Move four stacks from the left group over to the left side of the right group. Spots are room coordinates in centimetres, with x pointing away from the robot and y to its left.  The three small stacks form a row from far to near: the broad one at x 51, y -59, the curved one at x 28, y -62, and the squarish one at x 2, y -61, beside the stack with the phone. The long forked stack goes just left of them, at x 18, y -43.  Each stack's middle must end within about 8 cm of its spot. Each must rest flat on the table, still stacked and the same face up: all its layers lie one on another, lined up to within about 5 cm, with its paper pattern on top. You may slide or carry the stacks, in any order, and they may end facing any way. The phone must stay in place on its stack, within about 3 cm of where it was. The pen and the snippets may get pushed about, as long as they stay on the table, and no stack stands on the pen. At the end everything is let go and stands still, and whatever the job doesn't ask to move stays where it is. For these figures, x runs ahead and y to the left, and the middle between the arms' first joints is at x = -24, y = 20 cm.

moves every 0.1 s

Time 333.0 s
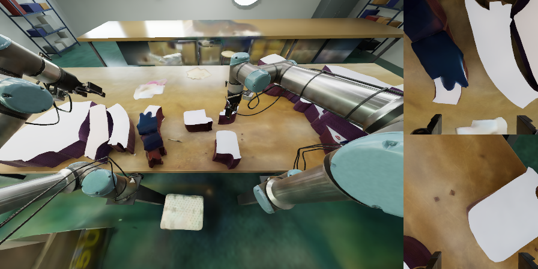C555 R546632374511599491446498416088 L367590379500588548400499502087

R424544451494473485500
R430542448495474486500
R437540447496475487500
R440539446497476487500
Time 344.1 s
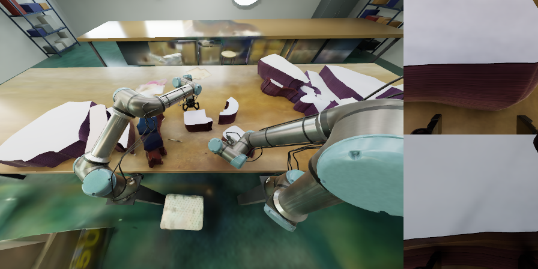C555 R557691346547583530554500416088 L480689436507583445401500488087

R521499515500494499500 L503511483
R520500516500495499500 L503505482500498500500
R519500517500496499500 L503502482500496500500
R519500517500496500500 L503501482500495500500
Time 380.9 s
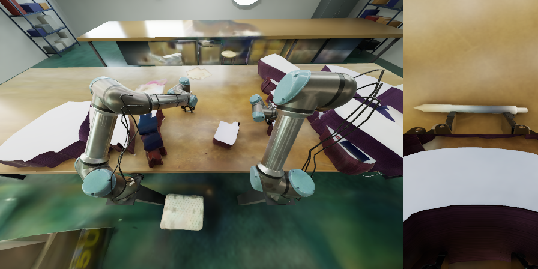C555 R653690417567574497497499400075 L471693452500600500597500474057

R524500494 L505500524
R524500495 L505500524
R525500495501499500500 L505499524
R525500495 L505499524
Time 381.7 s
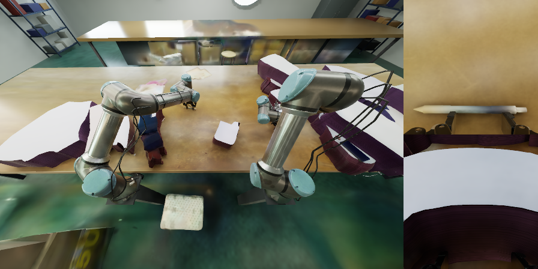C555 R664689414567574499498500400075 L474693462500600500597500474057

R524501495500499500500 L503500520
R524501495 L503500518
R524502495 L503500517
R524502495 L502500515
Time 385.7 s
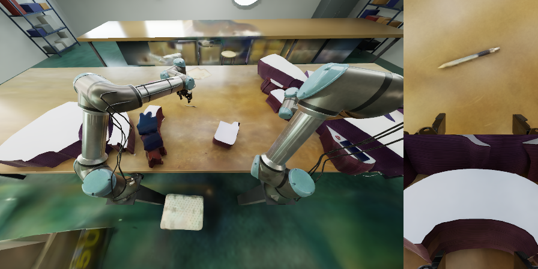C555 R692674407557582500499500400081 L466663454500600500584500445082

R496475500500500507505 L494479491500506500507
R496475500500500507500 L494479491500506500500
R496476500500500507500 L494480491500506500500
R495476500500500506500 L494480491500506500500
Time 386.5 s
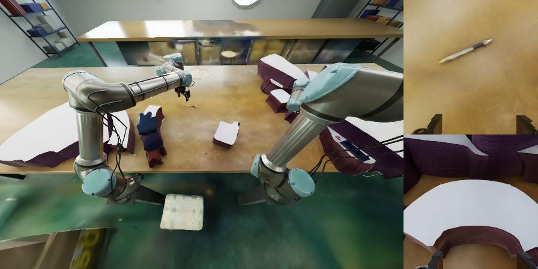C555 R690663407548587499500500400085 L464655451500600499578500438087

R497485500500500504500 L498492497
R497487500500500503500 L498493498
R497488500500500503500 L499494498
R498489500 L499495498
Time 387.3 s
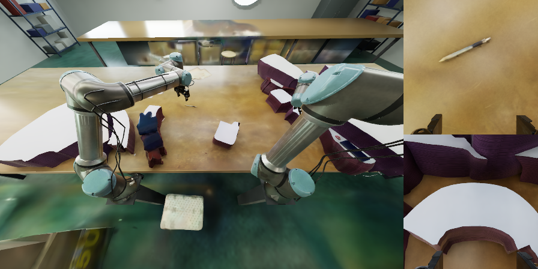C555 R689658407545590499499500400085 L463653450499600500577500437087

R499494501 L500497500
R499494500 L500498500
R499495500500500502500
R499495500
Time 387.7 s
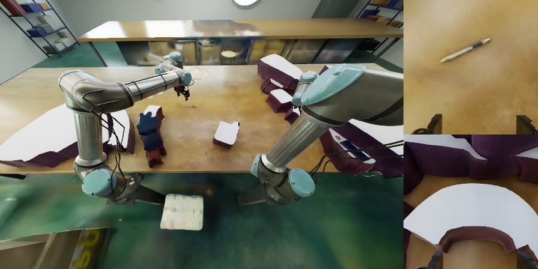C555 R688656407544590499499499400085 L463652450500600500577500436087

R499495500
R499496500
R499496501501500501500
R499496501
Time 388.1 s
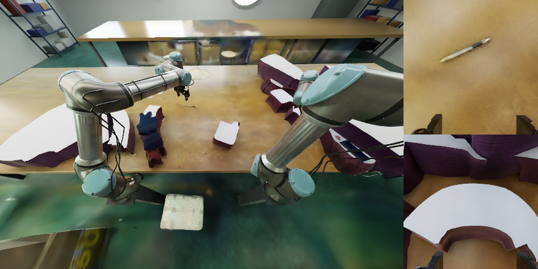C555 R688655407543590499499500400085 L463652450500600500577500436087

R499496501500500502500
R499495500
R499495500
R499495500
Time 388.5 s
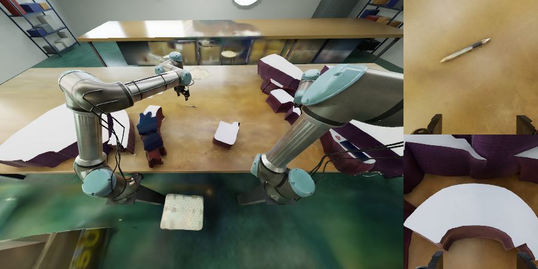C555 R688654407541591499499500400085 L463652450500600500577500436087

R499496500
R499498500
hold
hold
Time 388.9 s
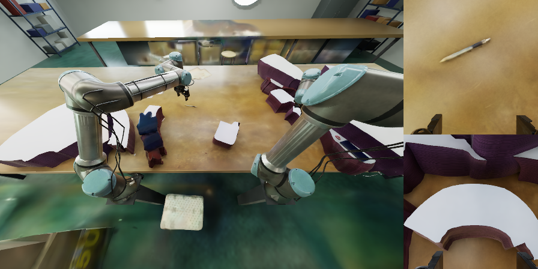C555 R688654407541591499499499400085 L463652450500600500577500436087

hold
L496499498499501499500
L486493494499503499500
L470486486499505498500
L450476476500509497500
L431469464500512496500
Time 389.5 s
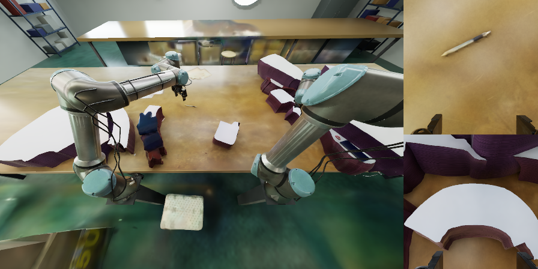C555 R688654407541591499499499400085 L457650447501600499574499433087

L414464450501515494500
L400464435501518493500
L420472446501514495500
L414476434502516494500
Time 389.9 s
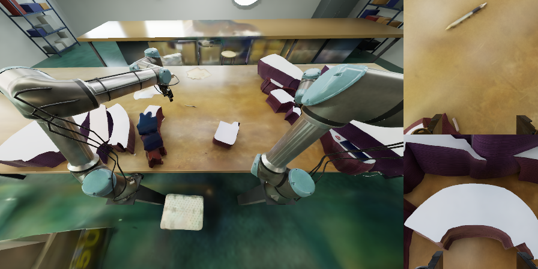C555 R688654407541591499499499400085 L436642434505600499565496424087

L409481422502518494500
L400486405503520493500
L420491421503517494500
L419498411504518494500
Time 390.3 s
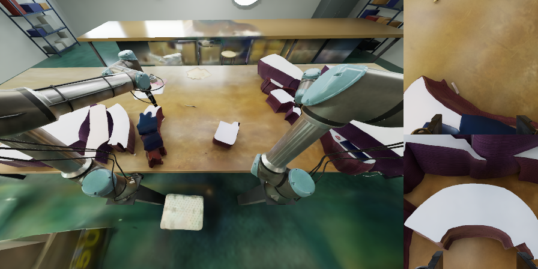C555 R688653407541591499499499400085 L414638415510599499553494415087

L421507404505518494500
L420516392506520493500
L438515414505516495500
L443522411505516495500
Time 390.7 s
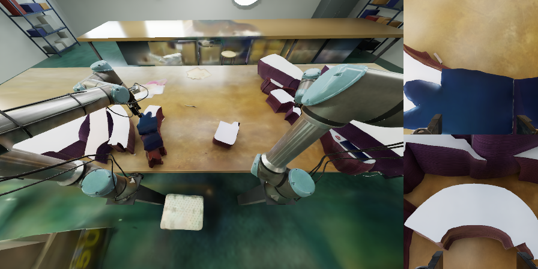C555 R688653407541591499499500400085 L397640395515599501541494409087

L449527413505516495500
L453532412506516495500
L459533417506515496500
L467531429506513496500
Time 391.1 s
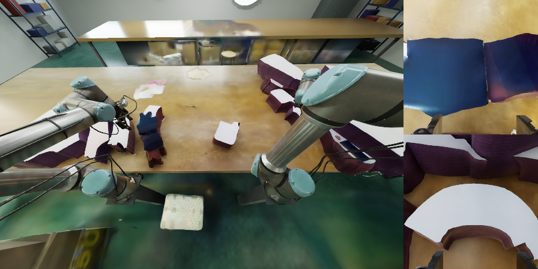C555 R688653407541591499499500400085 L383648372520598503527497404087

L477525447504509497500
L485517466503506498500
L492510481502503499500
L496505490
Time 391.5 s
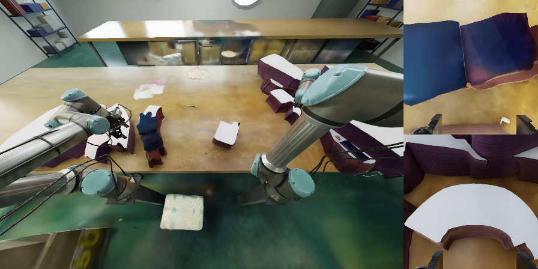C555 R688653407541591499499500400085 L379652363522598504521499402087

L498503495
L499501498
hold
hold
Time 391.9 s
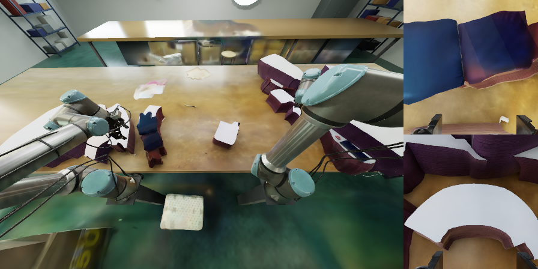C555 R688653407541591499499500400085 L379653362522597505521500402087

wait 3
R498500502
R490500506501501501500
R478501512502502502500
R463502520502503503500
R446503527503504505500
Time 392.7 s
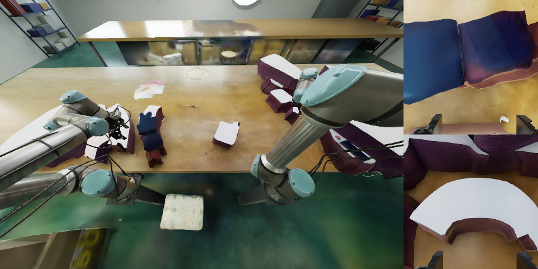C555 R685653409540591500498500400085 L379653362522597505521500402087

R429504533503505506500
R412505536503506507500
R396505537502507507500
R381505535502508507500
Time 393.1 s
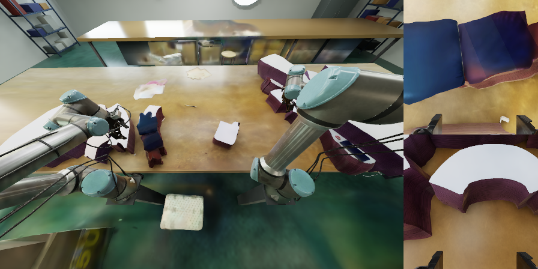C555 R663655419535594500493503400085 L379653362522597505521500402087

R368505530501509507500
R396504521501507506500
R388504515500508506500
R379503508499509505500
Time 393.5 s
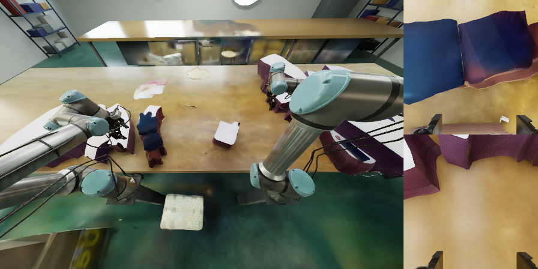C555 R639655425531595499487503401085 L379653362522597505521500402087

R362503501498510505500
R388502498498509503500
R380501490498509503500
R375500480498510502500
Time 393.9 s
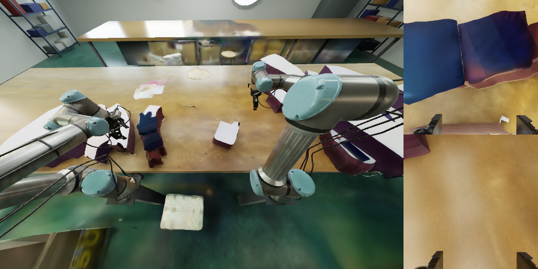C555 R606656426527596496479501402085 L379653362522597505521500402087

R400500482498508501500
R390499473498509500500
R385499464497510499500
R375498453497511498500
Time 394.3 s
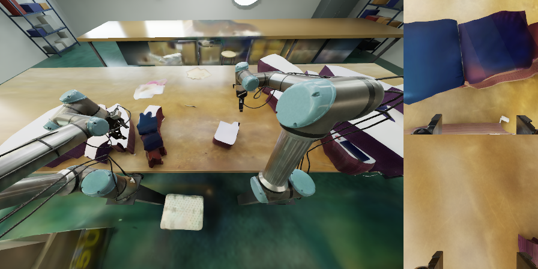C555 R579656420526596492471500404085 L379653362522597505521500402087

R401498460497509498500
R400497452497509497500
R403497446497509496500
R401496439498509495500
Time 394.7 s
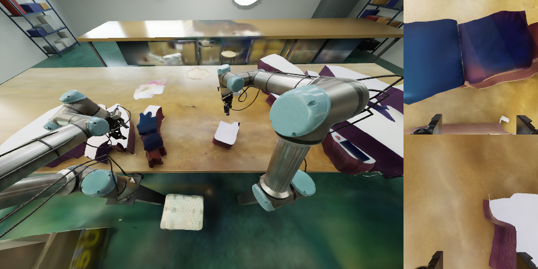C555 R553655409527595487464498407085 L379653362522597505521500402087

R403496434498509495500
R411495433499509494500
R423495436499508494500
R436495443499507495500
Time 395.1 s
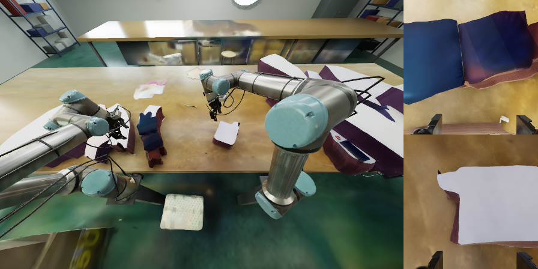C555 R531654394531594484457499410085 L379653362522597505521500402087

R450496453499506495500
R465497465500504497500
R478499477500503498500
R487499487
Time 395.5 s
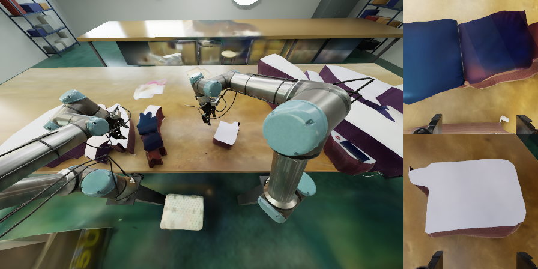C555 R521653384533593483454500411085 L379653362522597505521500402087

R493500493
R496500497
R498500499
hold
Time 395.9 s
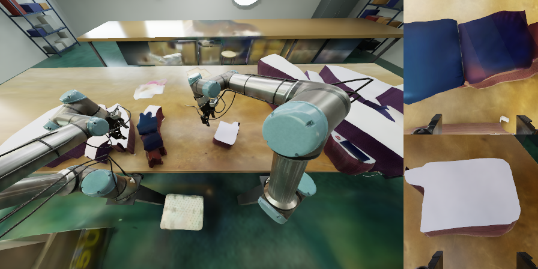C555 R520653383533593482453500412085 L379653362522597505521500402087

hold
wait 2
R501506499499500498500 L500503500500500500460
R501512499497500495500 L501507501500500500460
R502518498496500493500 L501510501500500500460
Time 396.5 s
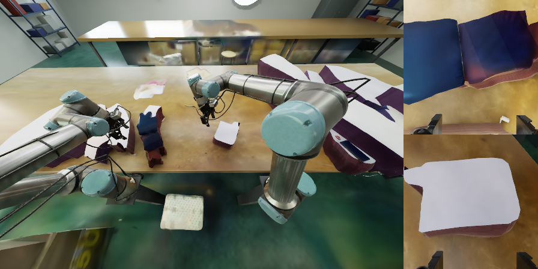C555 R520654383534592481453500412085 L379653362522597505521500402081

R503521498496500492500 L501512502
R503523498496499491500 L501514502500500500462
R503523498496499491500 L501514502500500500477
R503524499496499492500 L502517502500500500460
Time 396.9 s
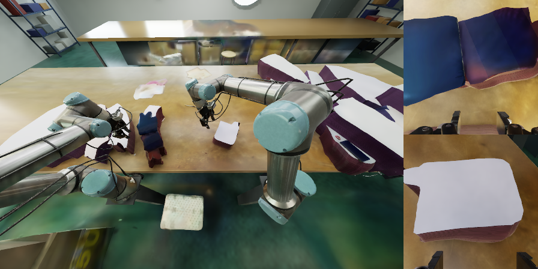C555 R521660383541589478453500412085 L379656362522597505521500402043

R503524499497500493500 L502519502500500500460
R503524499497500494500 L503521502499500500460
R503524499498500495500 L503522502499500500463
R502524499498500496500 L503523502499500500475
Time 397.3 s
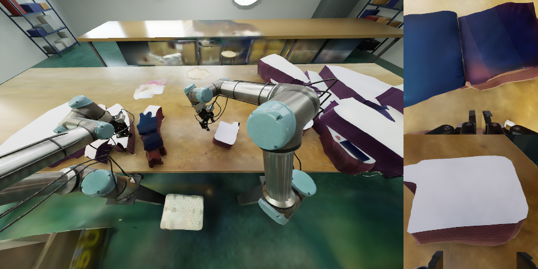C555 R521665382545586476453500412085 L380661363522597505521500402007

R502524499498500496500 L503523501500500500489
R502525499498500496500 L503523501
R503525498498500496500 L503523501
R503525498498500496500 L503524501
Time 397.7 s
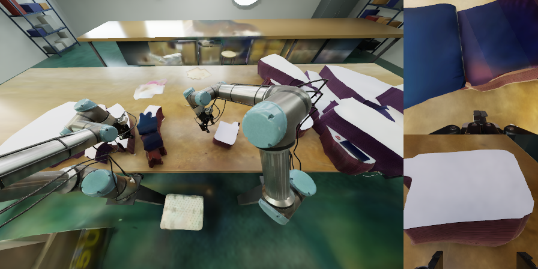C555 R521671382548584474453500412085 L380666363522597505521500402001

R503525498 L503524501
R503525498 L503525501
R503526499 L503525501
R503526499 L504525501
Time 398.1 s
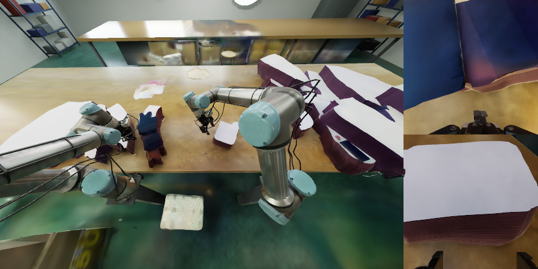C555 R522677382550583473453500412085 L381672363522597505521500402001

R503526499 L504525501
R503525499 L504525501
R503525499 L504524500
R504524498 L506523501
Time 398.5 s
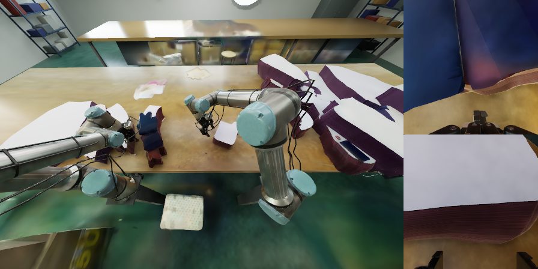C555 R522683381550583473453500412085 L382678364522597505521500402001

R505524498 L508522501
R508523497 L511516502
R511521496 L514511503
R515516494 L513506503
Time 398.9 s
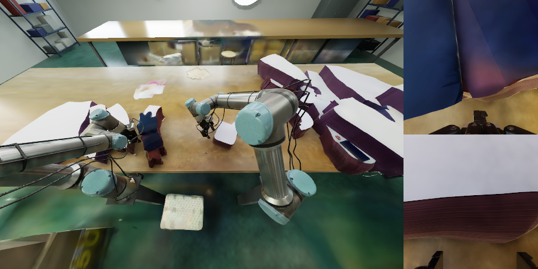C555 R524689380550583473453500412085 L384682364522597505521500402001

R517510492 L512503503
R518506492 L511502503
R517501493 L510501503
R516499495 L509501504500501500500
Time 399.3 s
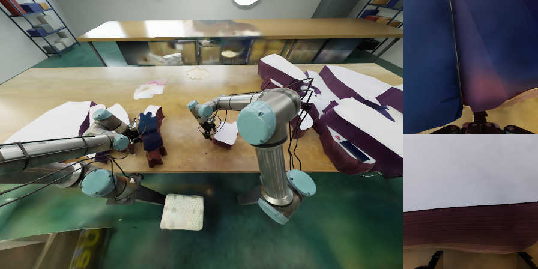C555 R527691379550582473453500412085 L387683365522597505521500402001

R516499496 L509501504
R518498496 L512500506500503500500
R520498496 L515500508500503500500
R522498496 L518499510500504500500
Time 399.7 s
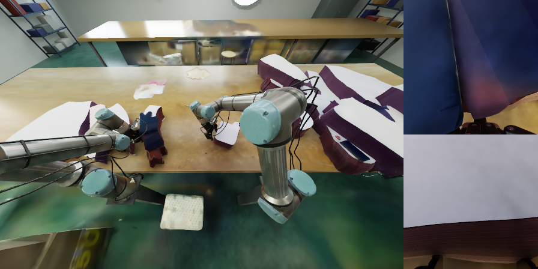C555 R532691377550582473453500412085 L390683366522597504519500402001

R524499495 L520499511500504500500
R525499495 L522499511500504500500
R522499496 L519499510500503500500
R522499496 L519499509
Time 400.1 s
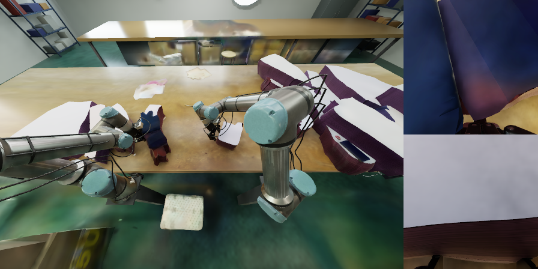C555 R537691376550582473453500412085 L394683368522597503516500401001

R522498496 L520500509500502500500
R523498495 L521500508
R524498495 L522500508500502500500
R525498495 L518499507
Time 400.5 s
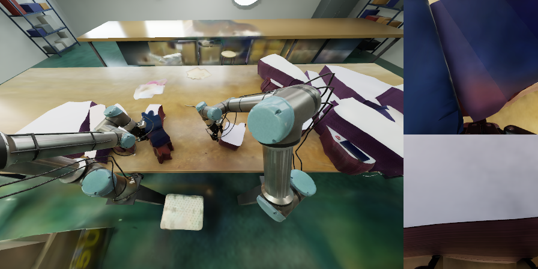C555 R542691375550582473453500412085 L399683370522598503514500401001

R525499495 L513499506
R525499495 L502500505500500499514
R525499495 L493500505501498498514
R525499495 L486501505501497497514
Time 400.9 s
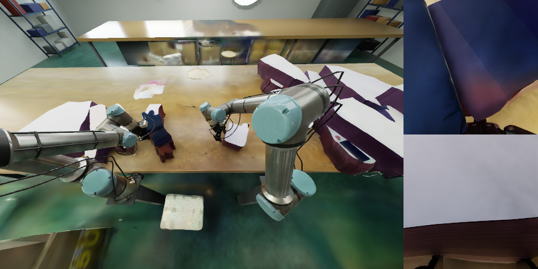C555 R548691373550582473453500412085 L400683371523597503514500401005

R525499495 L481501504501497497514
R526499495 L478502503500496497505
R526498495 L477502503500496497500
R526498494 L481503508501494495527
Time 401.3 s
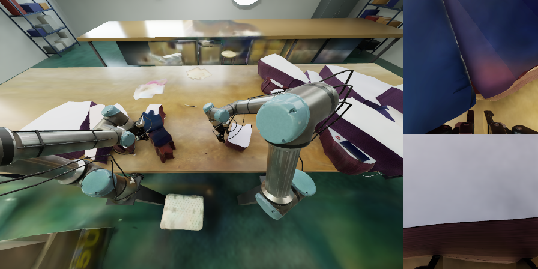C555 R554691372550582473453500412085 L396683372525597504517500401015

R525498494 L486505513501493494527
R525499494 L491506518502491492527
R525499495 L494507520502490491527
R525499495 L496507522503489491540
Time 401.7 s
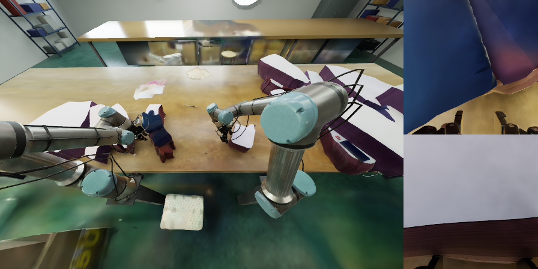C555 R559691370550582473453500412085 L393685375529595507523500403041

R525499495 L497508523503489491527
R525499495 L498509523503489491527
R524499495 L498510523503489491527
R524499495 L500510523503489492531
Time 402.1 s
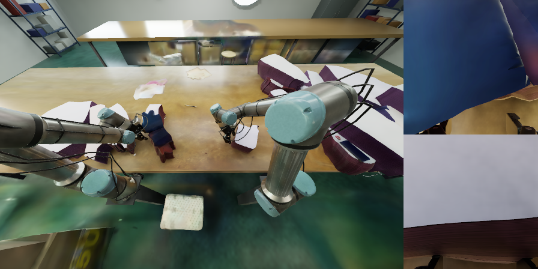C555 R565691369550582473453500412085 L392687381536592513533500405068

R523499495 L501510523503490492517
R523499495 L502510523503490492516
R523499495 L504508519502492494520
R524499494 L506506516501494496509
